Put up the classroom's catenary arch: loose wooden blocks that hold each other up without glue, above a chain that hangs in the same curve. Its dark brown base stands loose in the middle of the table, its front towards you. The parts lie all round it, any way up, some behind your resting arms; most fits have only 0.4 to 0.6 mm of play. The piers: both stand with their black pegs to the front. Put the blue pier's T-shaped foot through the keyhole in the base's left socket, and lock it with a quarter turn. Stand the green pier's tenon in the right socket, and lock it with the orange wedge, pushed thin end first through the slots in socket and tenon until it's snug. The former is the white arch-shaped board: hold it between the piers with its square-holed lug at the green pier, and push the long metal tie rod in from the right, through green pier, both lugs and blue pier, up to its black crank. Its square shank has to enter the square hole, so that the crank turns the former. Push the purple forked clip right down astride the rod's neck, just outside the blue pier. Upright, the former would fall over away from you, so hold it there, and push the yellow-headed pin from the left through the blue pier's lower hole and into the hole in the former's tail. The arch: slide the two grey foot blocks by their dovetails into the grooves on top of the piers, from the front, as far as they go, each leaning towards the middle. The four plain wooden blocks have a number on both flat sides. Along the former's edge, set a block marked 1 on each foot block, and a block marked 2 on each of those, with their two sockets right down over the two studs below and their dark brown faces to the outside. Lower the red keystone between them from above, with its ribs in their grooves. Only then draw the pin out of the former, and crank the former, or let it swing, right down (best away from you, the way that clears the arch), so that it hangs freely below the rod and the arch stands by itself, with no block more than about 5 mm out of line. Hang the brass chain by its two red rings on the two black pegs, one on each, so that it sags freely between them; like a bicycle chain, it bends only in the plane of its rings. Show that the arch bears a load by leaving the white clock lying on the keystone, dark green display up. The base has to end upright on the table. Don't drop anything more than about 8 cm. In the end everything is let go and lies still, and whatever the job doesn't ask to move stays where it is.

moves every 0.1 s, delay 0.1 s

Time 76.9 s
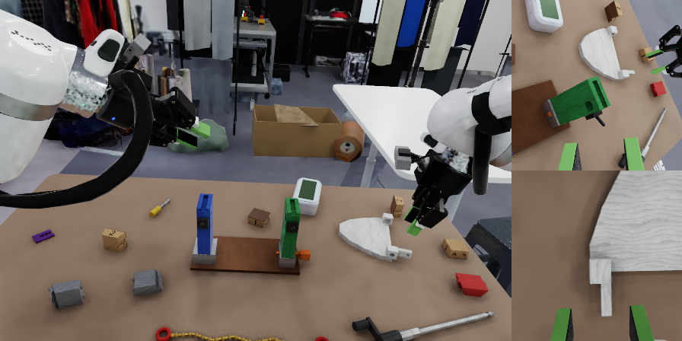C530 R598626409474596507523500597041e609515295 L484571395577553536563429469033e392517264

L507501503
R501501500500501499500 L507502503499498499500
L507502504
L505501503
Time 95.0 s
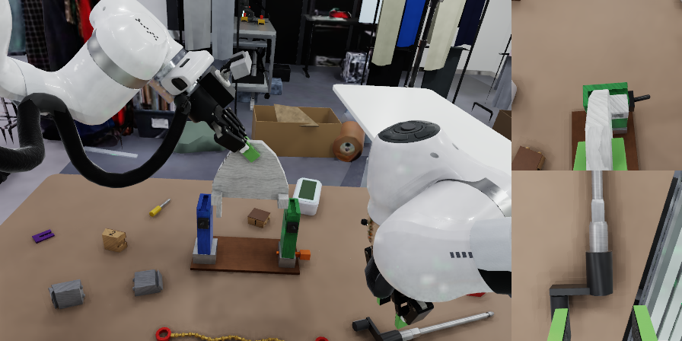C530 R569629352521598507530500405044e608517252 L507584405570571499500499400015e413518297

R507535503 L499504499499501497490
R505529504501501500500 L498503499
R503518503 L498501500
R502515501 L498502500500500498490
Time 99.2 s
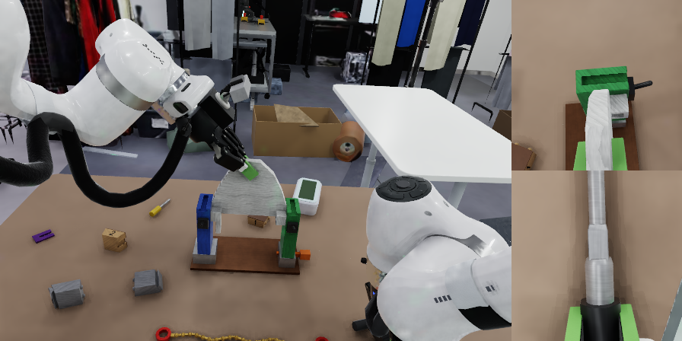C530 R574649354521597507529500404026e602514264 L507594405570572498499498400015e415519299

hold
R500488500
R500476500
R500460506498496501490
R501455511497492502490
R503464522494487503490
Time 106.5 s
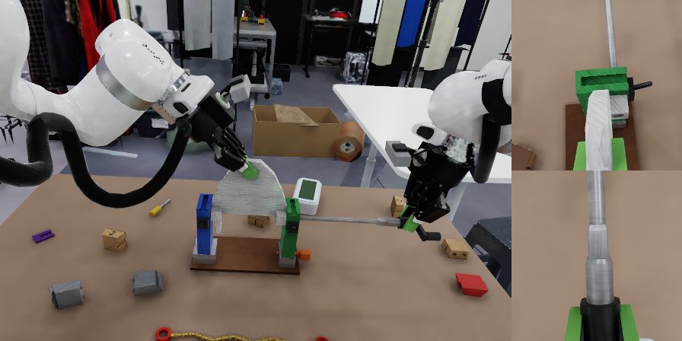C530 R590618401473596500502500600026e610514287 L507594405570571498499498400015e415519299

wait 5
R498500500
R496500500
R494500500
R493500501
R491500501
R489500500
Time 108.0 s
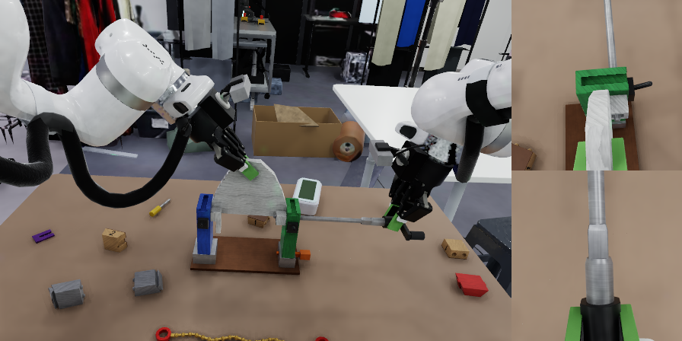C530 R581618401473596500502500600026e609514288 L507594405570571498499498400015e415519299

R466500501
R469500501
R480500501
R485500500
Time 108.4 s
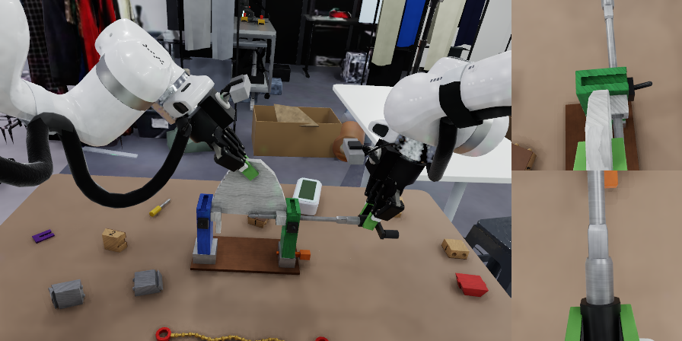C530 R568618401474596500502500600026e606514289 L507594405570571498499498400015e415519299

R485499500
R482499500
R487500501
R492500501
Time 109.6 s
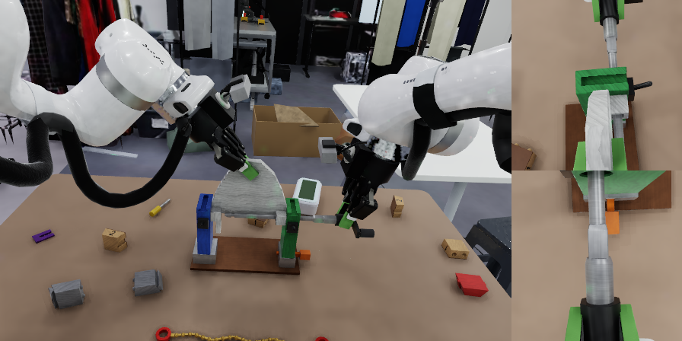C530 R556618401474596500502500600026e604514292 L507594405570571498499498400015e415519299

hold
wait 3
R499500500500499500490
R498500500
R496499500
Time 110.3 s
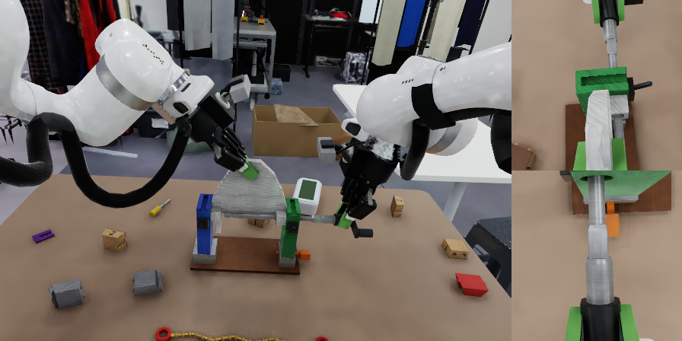C530 R555618401474596500501500600026e604515292 L507594405570572498499498400015e415519299

R496499501
R495500501
R495500500
R494500500
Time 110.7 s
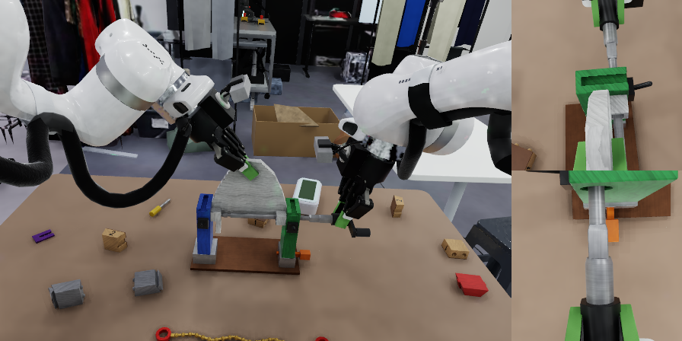C530 R554618401473596500501500600026e603515292 L507594405570572498499498400015e415519299

R494500500
R496500500
R497500500
R498500499
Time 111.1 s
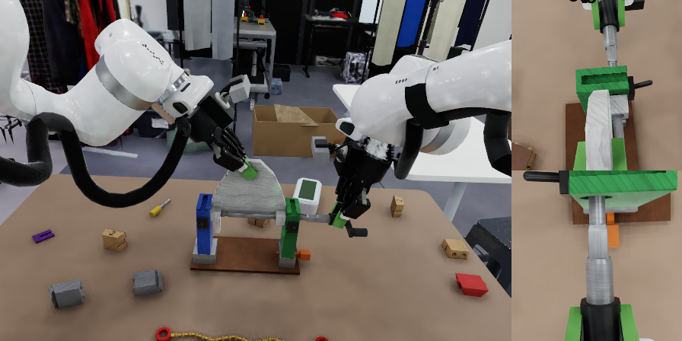C530 R553618401474596500501500600026e603515293 L507594405570572498499498400015e415519299

R498500500
R498500500
R498500500
R498500500
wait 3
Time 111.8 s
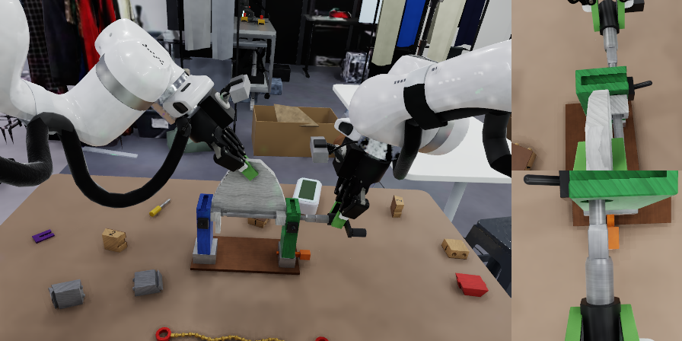C530 R552618401474596500501500600026e603515293 L507594405570572498499498400015e415519299

hold
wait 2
R499499500
R495499500
R492499500
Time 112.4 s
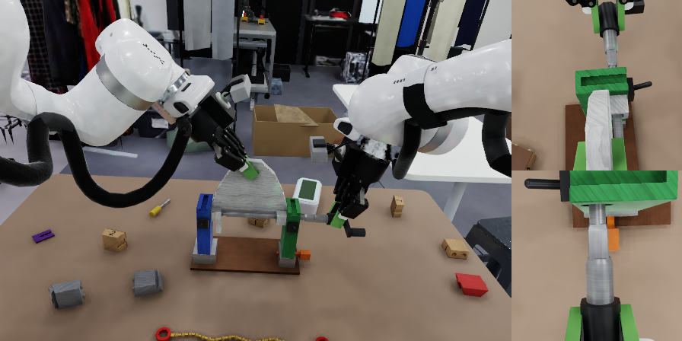C530 R552618401473596500501500600026e602515293 L508594405570571498499498400015e415519299

R491499500
R491499500
R492500500
R490500500
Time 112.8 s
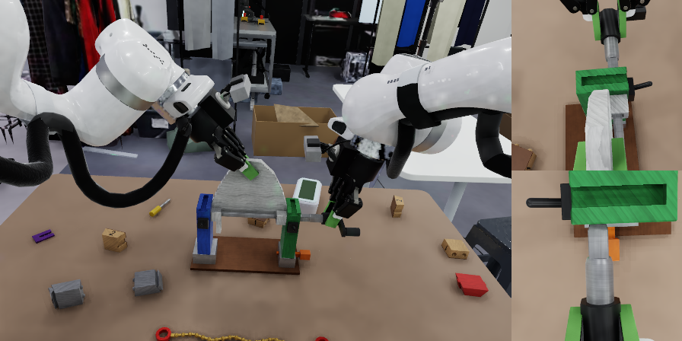C530 R549618401474596500501500600026e602515293 L507594405570571498499498400015e415519299

R490499500
R489499500
R488499500
R489499500
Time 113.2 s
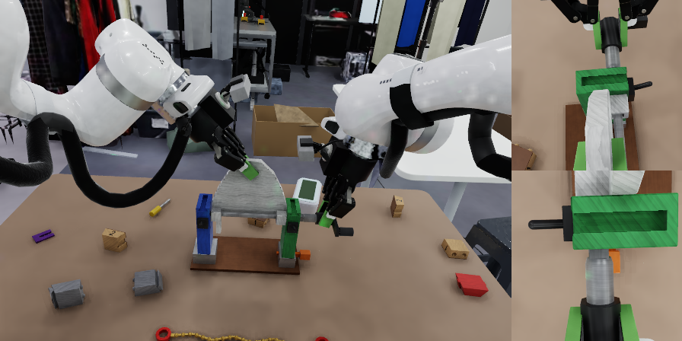C530 R545618401474596500501500600026e601515294 L507594405570571498499498400015e415519299

R491500500
R492499500
R491499500
R489498500
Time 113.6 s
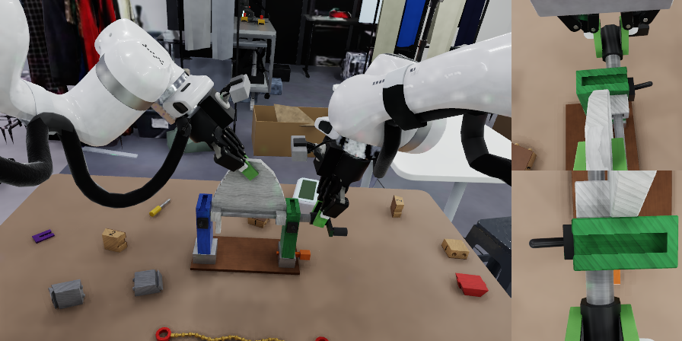C530 R542618401474596500501500600026e600516295 L507594405570571498499498400015e415519299

R488498500
R491498500
R488498500 L502500499
R485498500 L502500499
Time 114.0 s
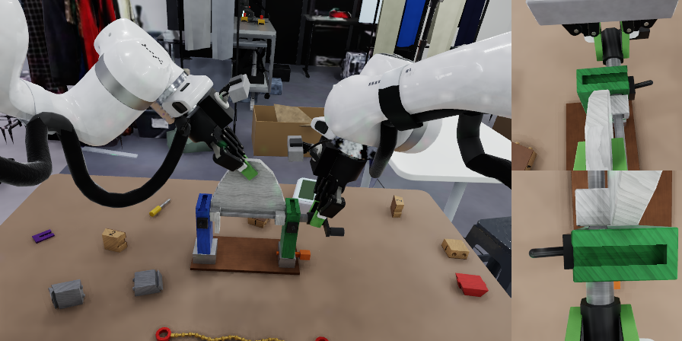C530 R541618401474597500501500600026e599516296 L507594405570572498499498400015e415519299

R486497500 L502500499
R493498500
R497498500
R497498500
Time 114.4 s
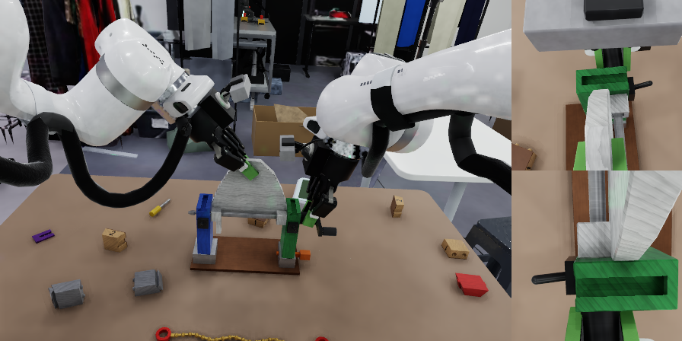C530 R537618401474597500501500600026e598516296 L507594405570572498499498400015e415519299

R497498501
R498498501
R498498501
R498498501
R498498501
R498498501
R498498500
R498498500
R498498500
R498498500
R498498500
R498498500
R498498500 L500500500500500500514
R498498500 L500500500500500500509
R498498500 L500500500500500500509
L498500501
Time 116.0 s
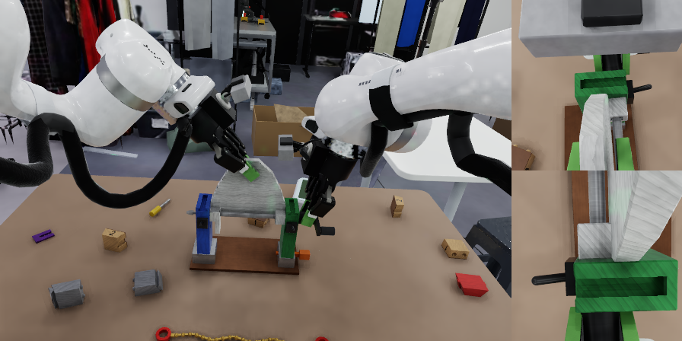C530 R536618401474596500501500600026e598516296 L508594405570571498499498400023e415519299

R502500500 L497499502
R502500500 L498499501
R502500500
R502500500
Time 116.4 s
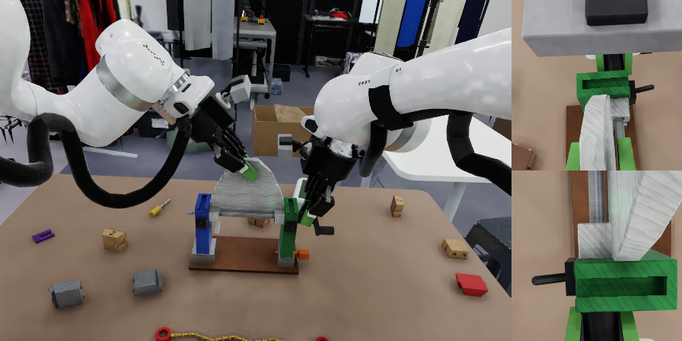C530 R536618401473596500501500600026e598516296 L507594405570571498500498400024e415519299

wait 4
L491492500
L483483500
L472481503500498501500
L468488507500496502500
L473495508501497502500
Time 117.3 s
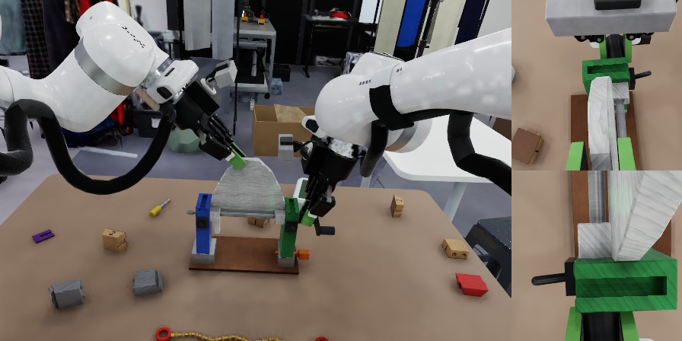C530 R536618401473596500501500600026e598516296 L499588407569572500501499400024e411518296

L475502510501496502524
L473508513500494502524
L469513516500493503522
L480508510501496502512
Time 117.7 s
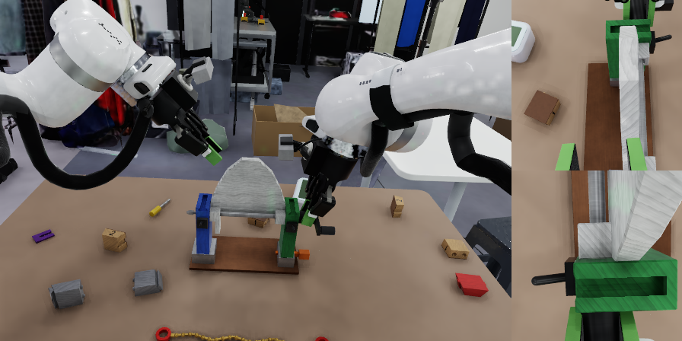C530 R536618401473596500501500600026e598516296 L487589412567574505509499400041e409518295

L482508511501495502500
L478513513501494502500
L470517517501493503500
L481511512500495502500
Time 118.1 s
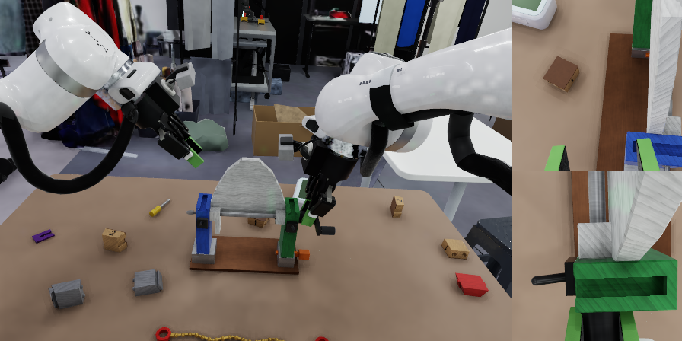C530 R536618401474596500501500600026e598516296 L477594417564576511517501401048e408518295

L482510511500495502500
L476511513500494502500
L468515516501492503500
L480510510501495502500
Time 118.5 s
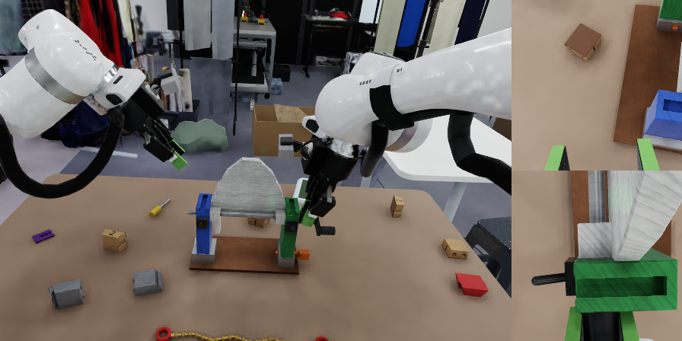C530 R536618401474596500501500600026e598516296 L467598422560578517525501403048e407518296

L481509506500495502500
L473509507499493503500
L463511508500492504500
L478506504500495502500
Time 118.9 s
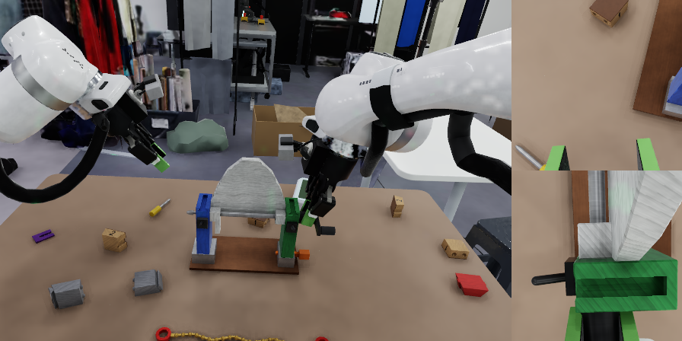C530 R536618401474596500501500600026e598516296 L456602426556580522534502406048e406518296

L479503498499495502500
L472502495499493503500
L463502492499492504500
L476501492499495502500
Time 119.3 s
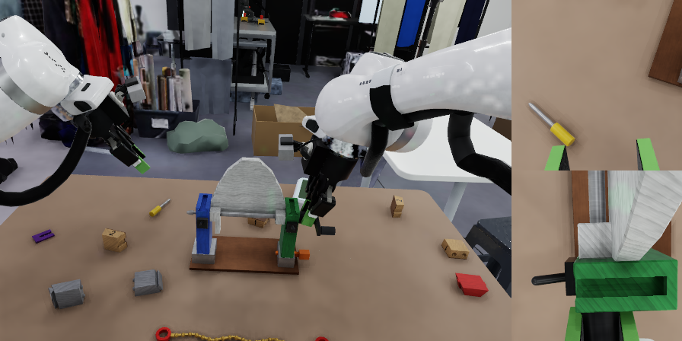C530 R536618401474596500501500600026e598516296 L444604426550583526542502409048e404517294

L478504495499496502500
L473508497498494503500
L463510495498492504500
L477505496499495503500
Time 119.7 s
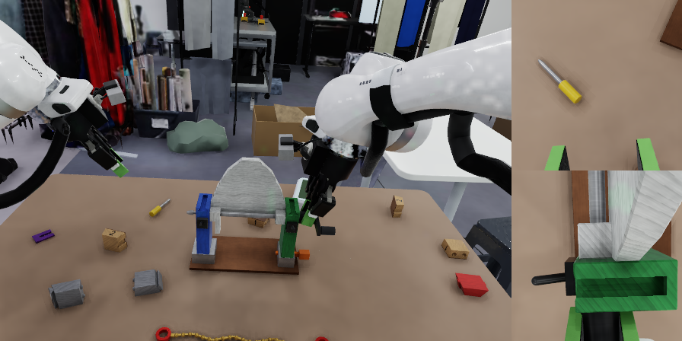C530 R536618401474596500501500600026e598516296 L432606424545585527549502413048e401517291

L479507497498496503500
L473511498497494503500
L463514497497493504500
L477509498498496503500
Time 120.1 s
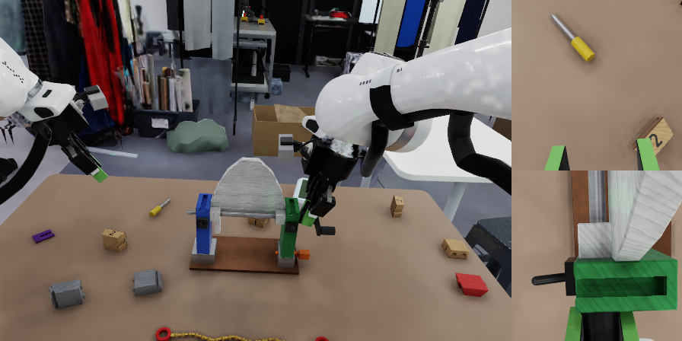C530 R536618401474596500501500600026e598516296 L420609422539588528556501417048e400516289

L480508497498496503500
L474510496497495504500
L463513495496494505500
L477508497497496503500
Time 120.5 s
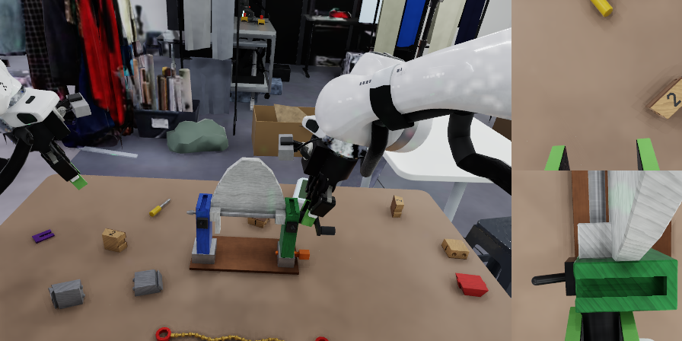C530 R536618401474596500501500600026e598516296 L409613420533591527562501421048e399516289

L480508496497497502500
L474509494496497503500
L464512491496496504500
L477507495497497503500
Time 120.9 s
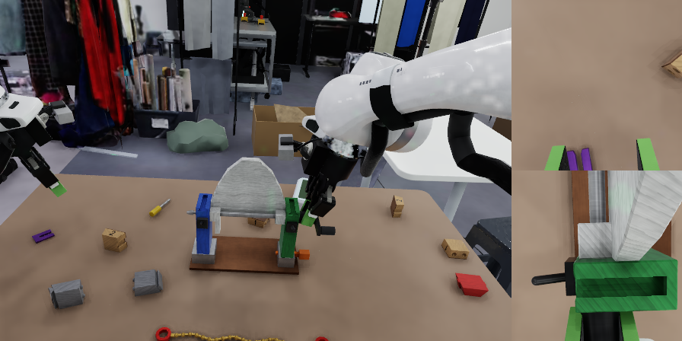C530 R536618401474596500501500600026e598516296 L397617418527593524566500425048e398517290

L480508494497497503500
L477510493497497503500
L471510492497497503500
L478508493498498503500
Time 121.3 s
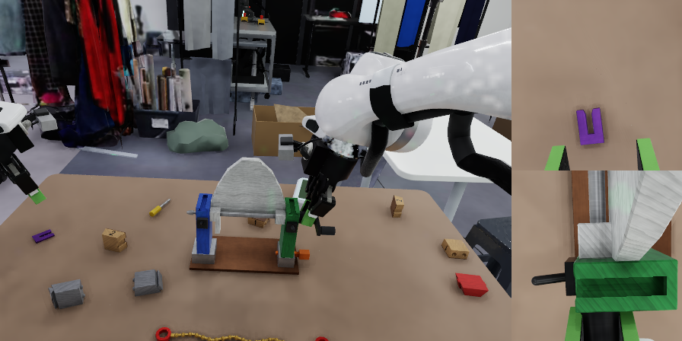C530 R536618401474596500501500600026e598516296 L387621415522595521569499428048e397517291

L490505497
L495508500499499501500
L496511501
L496513502499499501500
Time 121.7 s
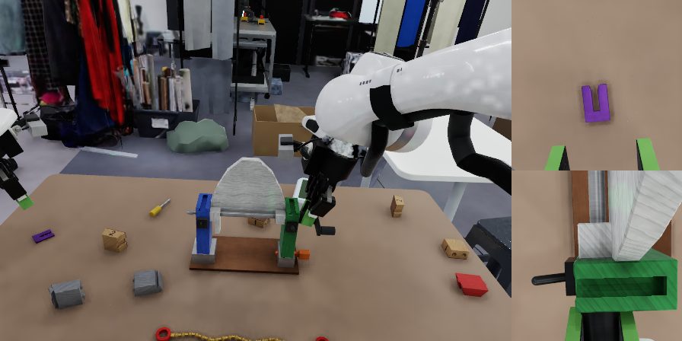C530 R536618401474596500501500600026e598516296 L382624413520596519570499429048e397517292

L498510502
L498507502
L498507502
L498508501
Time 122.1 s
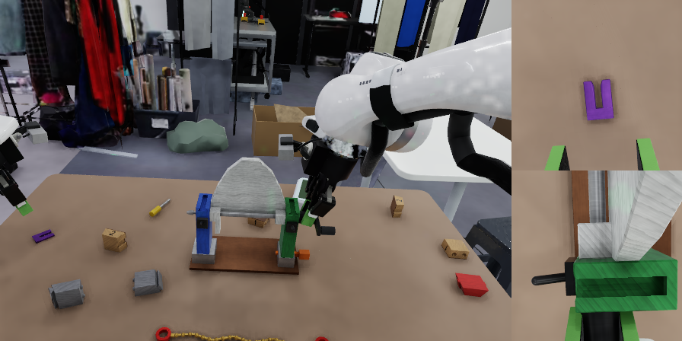C530 R536618401474596500501500600026e598516296 L381627413519597518571499429048e398517294

L498508501500499501500
L499506502
L499503502
L500501502
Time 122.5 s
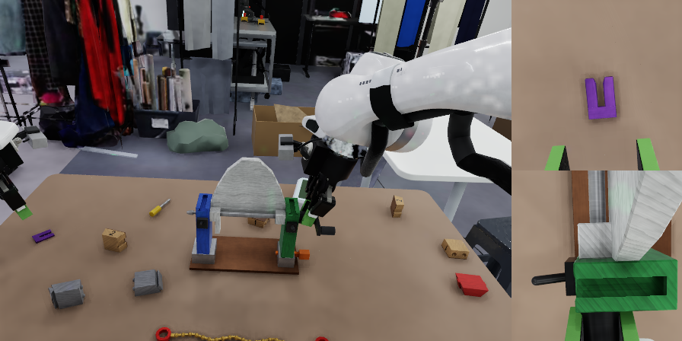C530 R536618401474596500501500600026e598516296 L380630413518597518571499430048e398518295

hold
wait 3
L503514503
L506527506
L507534508
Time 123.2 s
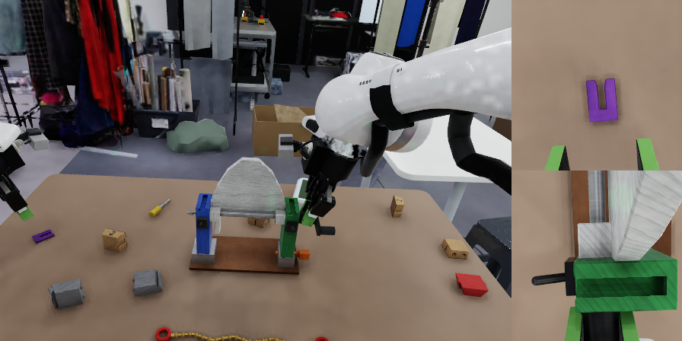C530 R536618401474596500501500600026e598516296 L381633413518597518571500430048e398518297

L505527507
L503516504
L503513503
L503513503
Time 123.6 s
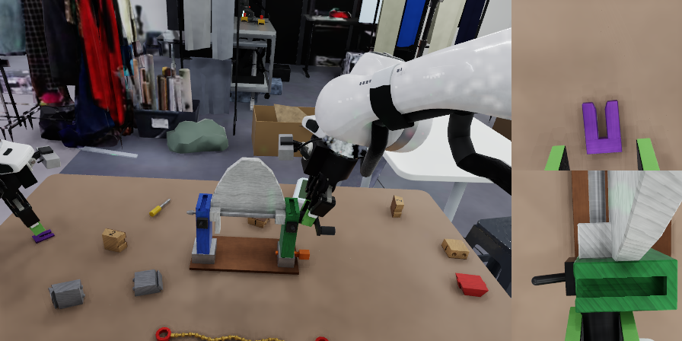C530 R536618401474596500501500600026e598516296 L383643416518597518571500430048e401521305

L502511503
L501507502
L501505502
L501506502
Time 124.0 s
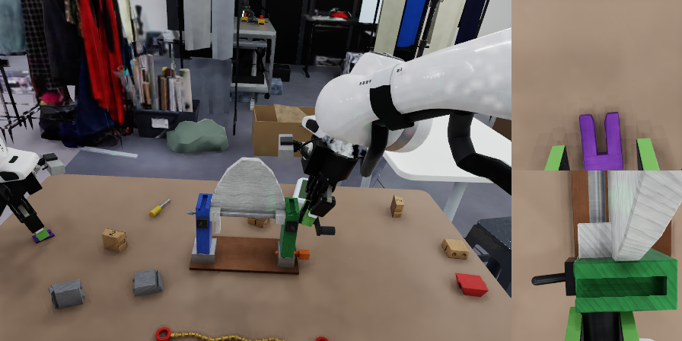C530 R536618401474596500501500600026e598516296 L384648416518597518571500430048e402522308

L501506502
L501505502
L500503502
L500503501
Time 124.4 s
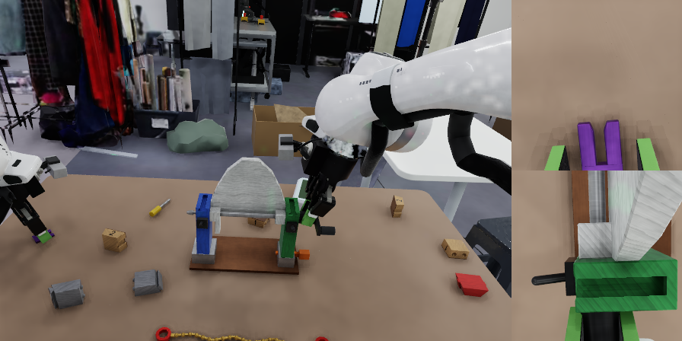C530 R536618401474596500501500600026e598516296 L384650417518597518571500430048e402522310

L500502501
hold
hold
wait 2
L500500500501501499460
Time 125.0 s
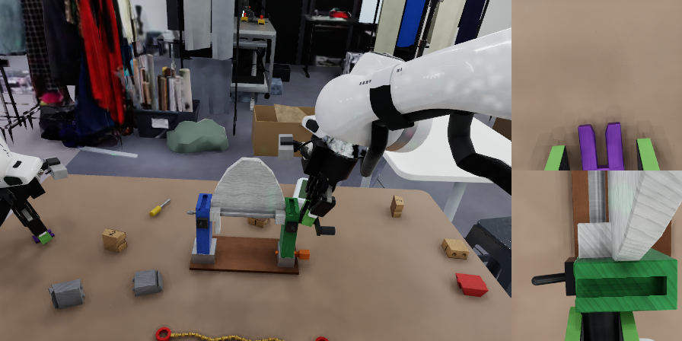C530 R536618401474596500501500600026e598516296 L384650417518597518571500430048e402523311

L500500500500501500460
L500500500500500500460
L500500500500500500464
L500500500500500500473
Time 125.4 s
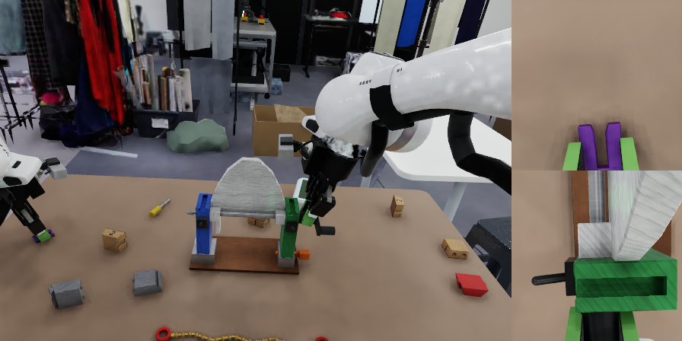C530 R536618401474596500501500600026e598516296 L384650417518597518571500429027e402523311

L500500500500500500473
L500500500500500500473
L500488500
L500476500
L506464496497496497490
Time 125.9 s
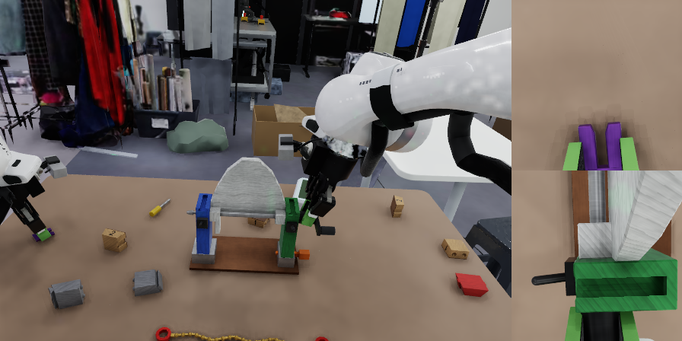C530 R536618401474596500501500600026e598516296 L384648418518597518571500429027e402522309

L511463492495492495490
L518475491493488493490
L521486490492486492490
L522495490491486491490
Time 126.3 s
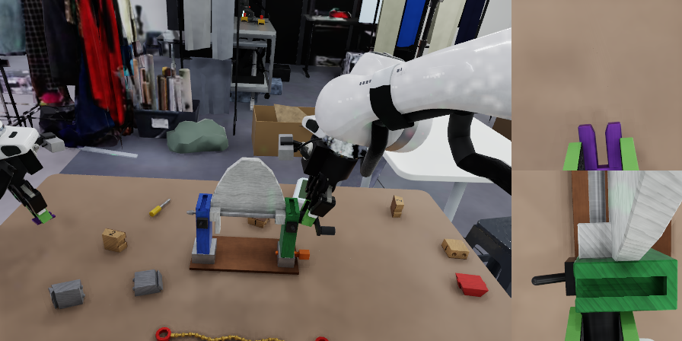C530 R536618401474596500501500600026e598516296 L390636415524596514580489441027e400519302

L522494492491485491490
L523494491490485492490
L523495490490486492490
L523497490490486492490
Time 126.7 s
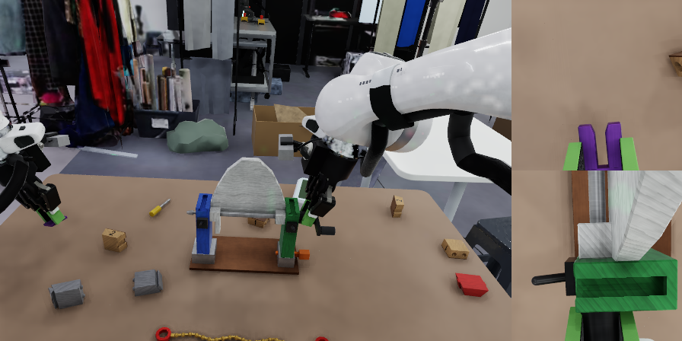C530 R536618401474596500501500600026e598516296 L399634411533594507588471462027e400519301

L522498491489486492490
L523498491489486493490
L523498492489486493490
L522499492489486493490
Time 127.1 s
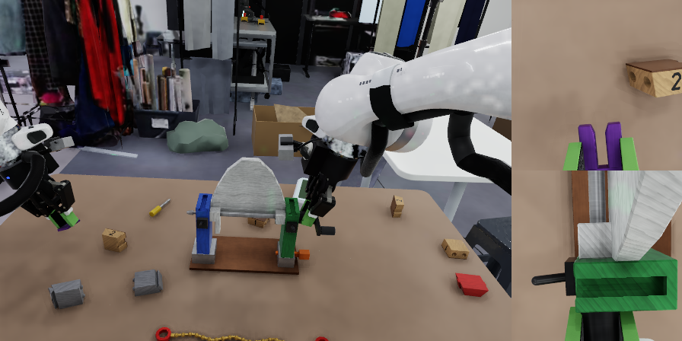C530 R536618401474596500501500600026e598516296 L408633407543590500590458488027e401519301

L522499491488487493490
L523498492488487493490
L523497493488487493490
L523496493488487493490
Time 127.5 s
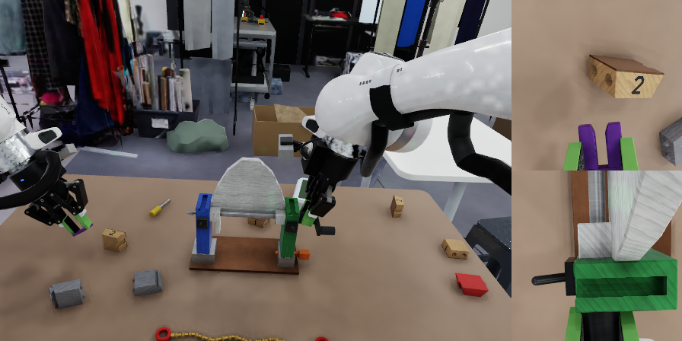C530 R536618401474596500501500600026e598516296 L417633403552585494585449514027e402519302

L523496493488487493490
L524494495488487493490
L524494495487487493490
L524493495487487493490
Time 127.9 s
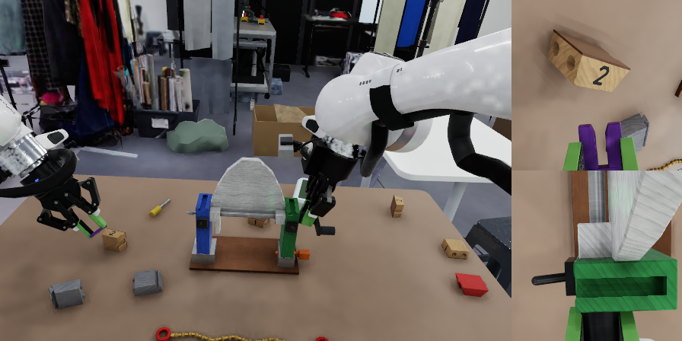C530 R536618401474596500501500600026e598516296 L427631400562578491574446540027e402520303

L525492496487487493490
L525490496487488493490
L525489496487488492490
L525487498487488492490
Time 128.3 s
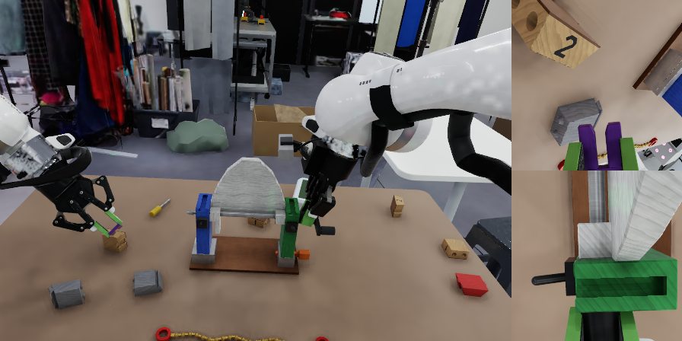C530 R536618401474596500501500600026e598516296 L437627399572569489559449563027e403520303

L526486498487488492490
L527484499487489492490
L527482500486489492490
L527479501486489492490
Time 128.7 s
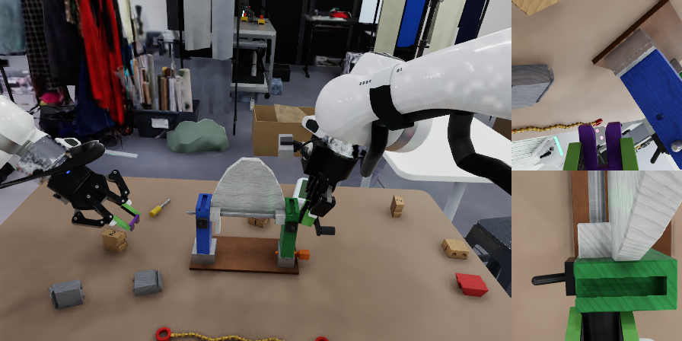C530 R536618401474596500501500600026e598516296 L448621398581558490540458581027e403520303

L528477502487489492490
L529476503487490491490
L528476503486490491490
L528477504485491491490
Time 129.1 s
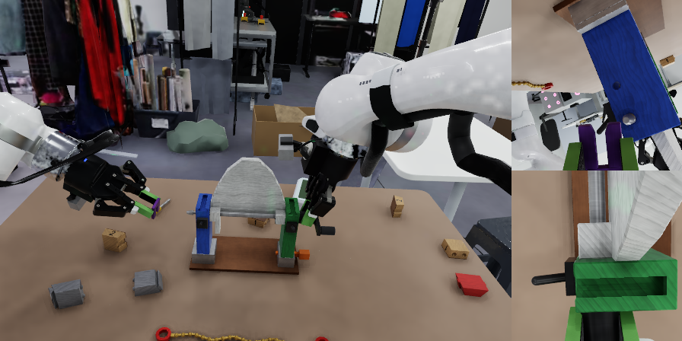C530 R536618401474596500501500600025e598516296 L459612399589546492522473594027e404519302

L529477504486491491490
L526481504488492491490
L521487503490493493490
L516491502491495494490
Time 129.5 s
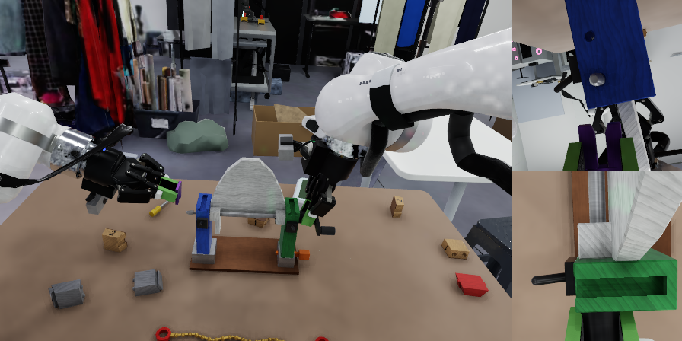C530 R536618401474596500501500600025e598516296 L470604401594533496508490599027e405519302

L510494501495497496490
L506502500497498498490
L503507500
L504509500499499499490
